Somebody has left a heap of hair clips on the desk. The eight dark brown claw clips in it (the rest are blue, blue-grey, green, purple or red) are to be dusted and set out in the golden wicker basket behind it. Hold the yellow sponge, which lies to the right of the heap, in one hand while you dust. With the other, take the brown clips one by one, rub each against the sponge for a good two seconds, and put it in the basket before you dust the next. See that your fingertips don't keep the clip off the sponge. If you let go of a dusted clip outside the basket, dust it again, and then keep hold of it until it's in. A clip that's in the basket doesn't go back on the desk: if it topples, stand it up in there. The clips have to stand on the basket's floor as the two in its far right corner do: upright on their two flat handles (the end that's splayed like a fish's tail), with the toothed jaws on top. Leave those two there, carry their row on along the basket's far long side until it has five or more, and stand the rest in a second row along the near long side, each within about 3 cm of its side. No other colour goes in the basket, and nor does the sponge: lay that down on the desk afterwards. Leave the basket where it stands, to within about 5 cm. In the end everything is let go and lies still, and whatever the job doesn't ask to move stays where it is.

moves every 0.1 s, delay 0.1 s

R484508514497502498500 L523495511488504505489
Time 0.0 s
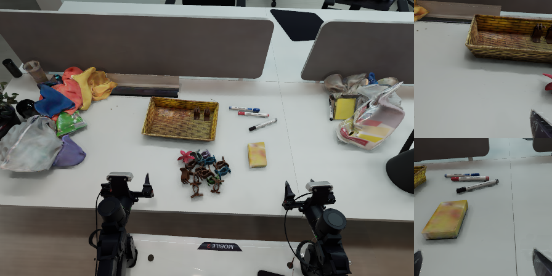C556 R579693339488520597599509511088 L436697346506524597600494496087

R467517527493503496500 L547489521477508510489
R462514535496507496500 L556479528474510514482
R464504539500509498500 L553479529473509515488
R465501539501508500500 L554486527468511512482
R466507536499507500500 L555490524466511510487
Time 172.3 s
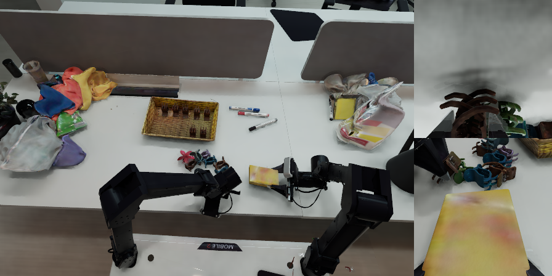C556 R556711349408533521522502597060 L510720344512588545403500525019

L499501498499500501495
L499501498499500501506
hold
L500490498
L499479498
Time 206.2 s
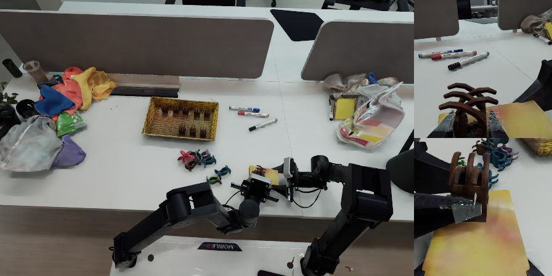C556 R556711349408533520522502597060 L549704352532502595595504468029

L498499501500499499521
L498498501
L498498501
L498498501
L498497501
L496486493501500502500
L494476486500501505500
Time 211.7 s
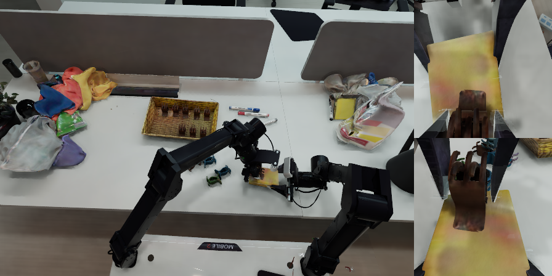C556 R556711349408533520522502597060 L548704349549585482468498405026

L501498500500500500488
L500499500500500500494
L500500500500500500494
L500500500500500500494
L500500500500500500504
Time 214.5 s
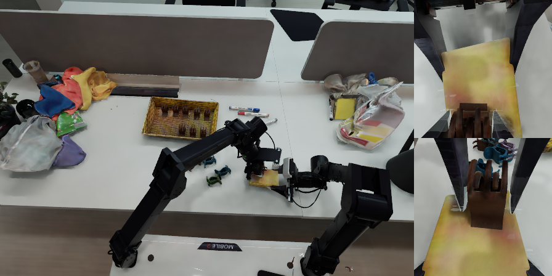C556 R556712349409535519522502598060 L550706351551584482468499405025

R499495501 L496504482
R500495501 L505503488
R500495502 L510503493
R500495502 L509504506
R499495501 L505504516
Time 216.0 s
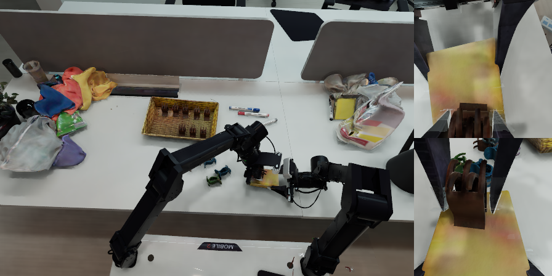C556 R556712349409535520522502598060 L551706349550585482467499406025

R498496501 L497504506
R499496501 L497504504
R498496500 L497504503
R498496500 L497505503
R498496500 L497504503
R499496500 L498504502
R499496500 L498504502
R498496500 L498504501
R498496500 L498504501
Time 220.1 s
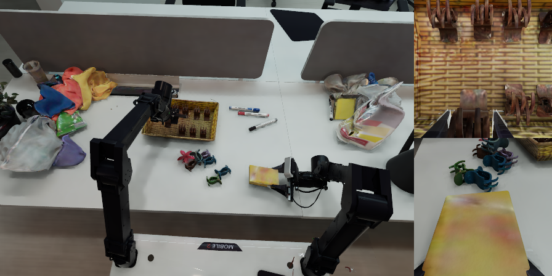C556 R556711349408532520522501598060 L461700409503588547599501490026

L502495503
L502495502
L503494502
L503494503
L503494503
L503495502
L502495502
L502495502
L503511503
L503527504502500498500
L503536504502500498500
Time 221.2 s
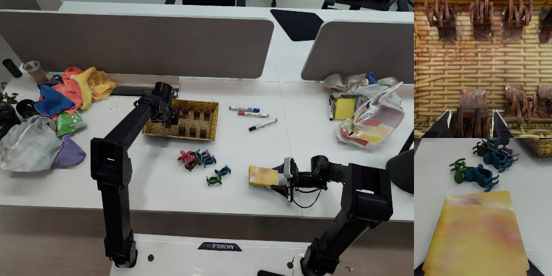C556 R556711349408533520522502598060 L461705408503589546599501490026

L504535506503500497500
L504523507504500497500
L504514506504500498500
L504505506504500498500
L503503504
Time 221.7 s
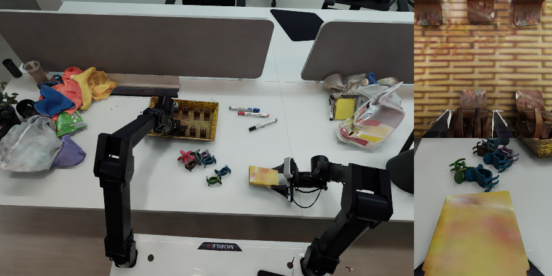C556 R556711349408533520522502598060 L461717409504588548600500490026

L503503501
L503502500
L502502499500500499514
L502503499499500499510
L502502500499500499505
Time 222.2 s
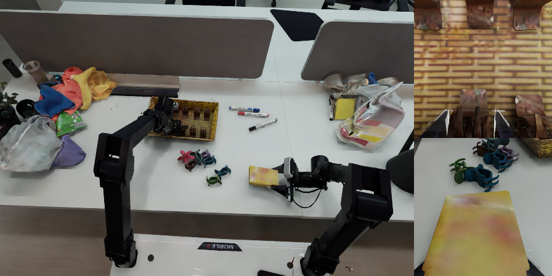C556 R556711349408533520522502598060 L461719409504588548600501490035

L502497502
L503494503
L503494503
L503495503
L503495503
L503495503
L502495503
L502495503
L503495503
L503495503
L502495503
L502496502
L502496502
L503496502
L503496502
L502496502
L502496502
L502496502
L502496502
R500500500500500501490 L502479498
R500500501501500502490 L501463494
R500499501501499504490 L503452487501490491500
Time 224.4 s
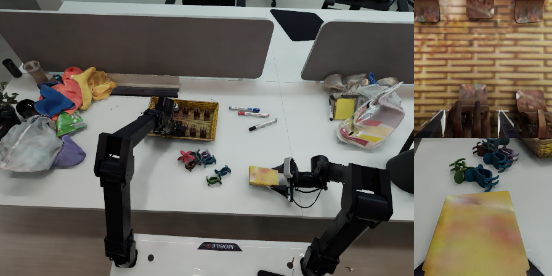C556 R556711349408533520522501598060 L461714408504588547600500491035

R500498500501499505490 L506452481499480484500
R500497500501500504490 L510462473495469476509
R500497500501500503490 L512468470493463472509
R500497501 L513476466492459469508
R500497501 L514483463491458469500
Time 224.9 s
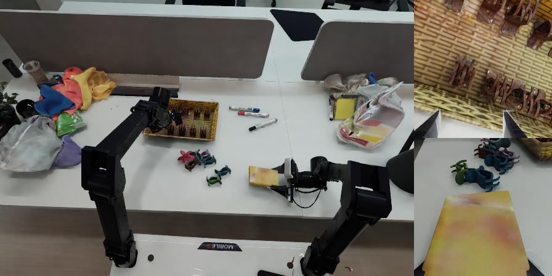C556 R556711349407530520521501598060 L464696397512588546588469536044

R500497501 L516491460489458469500
R500498501 L517495459489458470500
R500498500 L518498457488457470500
R500498501 L518499457487457470500
R500497501 L517505461486457471500
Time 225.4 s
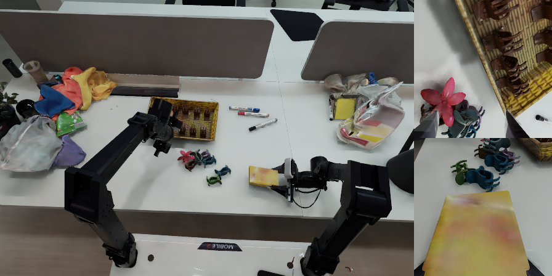C556 R556711349407530520521501598060 L470693379521589541536454581045

R500497501 L515511465485457471500
R500497501 L514520470485457472500
R500497501 L513524473484457472500
R500498500 L512528478484458474500
L511529481483459475500
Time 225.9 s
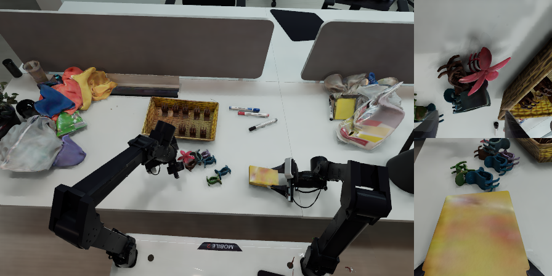C556 R556711349406529520521501598060 L476703362530588536454480587045

L509522487487469481500
L507514491491478486500
L504505497496489492500
L503502498498495496500
L502500499
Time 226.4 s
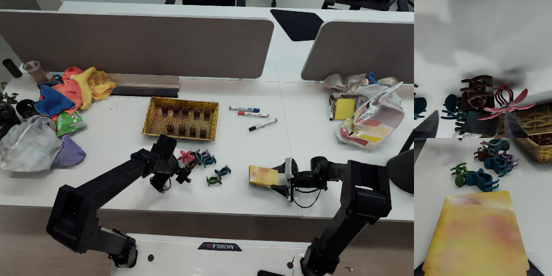C556 R556711349406529520521501598060 L478710358534587535428501569045

hold
hold
hold
L506511507
L512523515499501500500
L513527516
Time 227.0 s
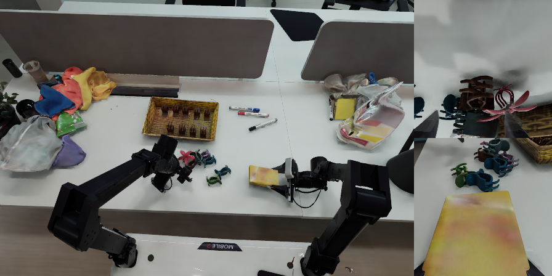C556 R556711349406528520521501598060 L479712359534587534427502569045

L512523514
L508514511
L505510507
L502504504
L501502502
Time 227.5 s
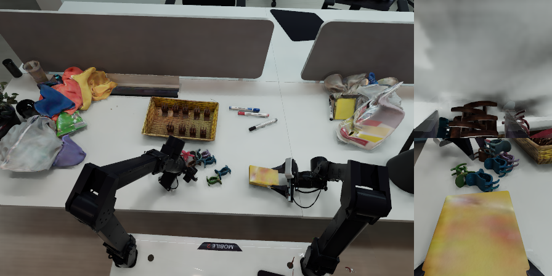C556 R556711349406528520521501598060 L483721364535587534428502569045

L500501500500500500496
hold
hold
hold
hold
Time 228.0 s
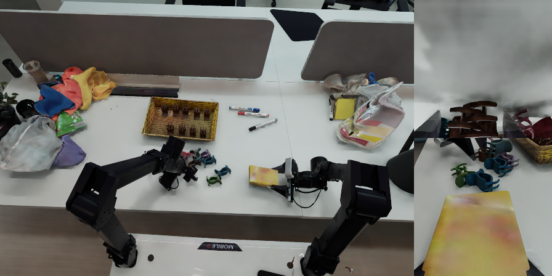C556 R556711349406528520521501598060 L483721364535587534428502569042

hold
L500501500500500501495
L500501500500500501495
L500501500500500500490
L500501500500500500490
L500500500500500500490
L500500500500500500495
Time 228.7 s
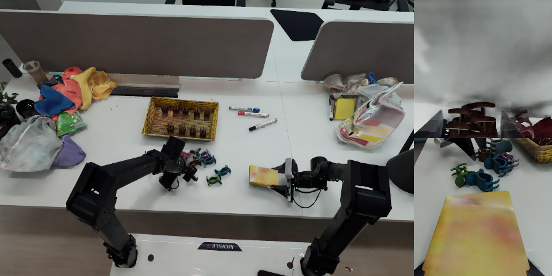C556 R556711349406528520521501598060 L483721364535587534428502569038

L499501500500500500495
L499501500500500500495
L500500500500500500505
L501500488
L501499477
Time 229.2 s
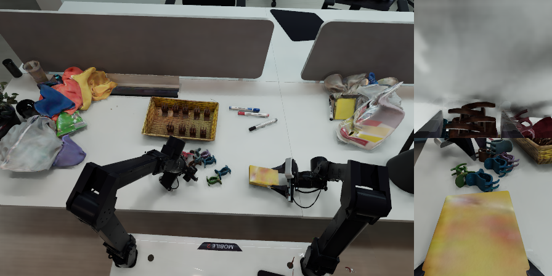C556 R556711349406528520521501598060 L483721364535587535428502569038

L501499471
L501498473
L500498480
L500498487
L499499494
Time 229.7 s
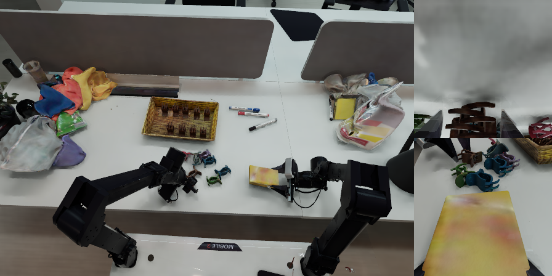C556 R556711349406528520521501598060 L484720352535587534428502570038

L499499498
hold
hold
L500483496
L500467492
L505457493501502501500
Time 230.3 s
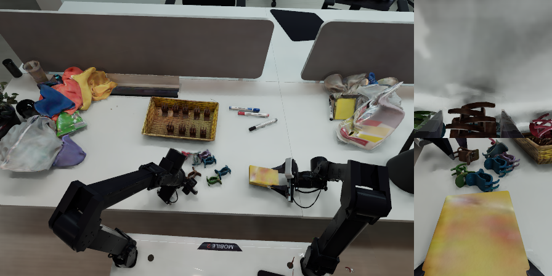C556 R556711349406528520521501598060 L483717351535587535428501569038

L508459494501504503500
L517470497510517510500
L525480498518529516500
L530488501523536520500
L531490504525538522500
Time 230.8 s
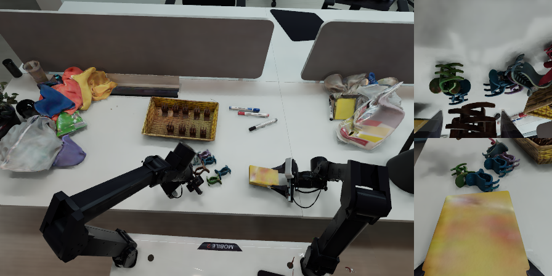C556 R556711349406528520521501598060 L493701349535585539454479586038

L532489506527537523500
L533488506528537524500
L534488506528536526500
L535488507528535527500
L535487507528534528500
